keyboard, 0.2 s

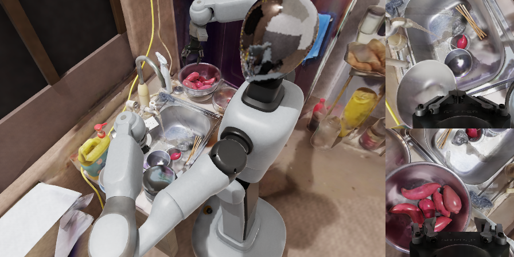R -17 794 1093, -18 98 7, -96 -16 -24, 69. L -213 860 603, -5 91 41, 58 36 -73, 2. Camera 1039, -1 77 64, 100 1 0

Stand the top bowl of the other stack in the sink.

L> d23 f37 w53 i1 e4 l5 x2
